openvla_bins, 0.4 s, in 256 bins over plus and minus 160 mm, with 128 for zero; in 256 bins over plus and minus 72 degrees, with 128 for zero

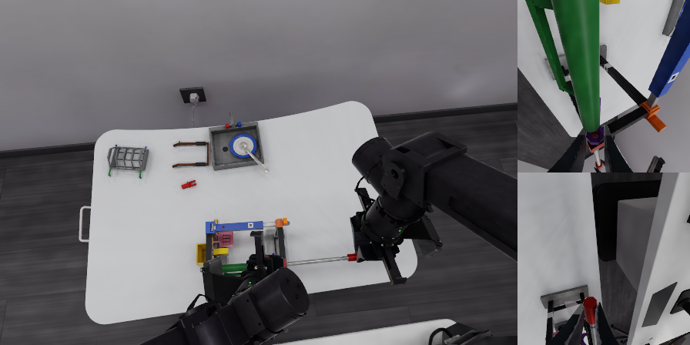R 177 145 585, -15 67 73, 10 74 -66, 11. L 31 162 580, 29 -16 94, -8 -99 -15, 15. Camera 743, 0 -37 -93

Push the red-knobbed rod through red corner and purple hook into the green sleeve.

122 128 128 128 128 128 0 128 128 128 128 128 128 0
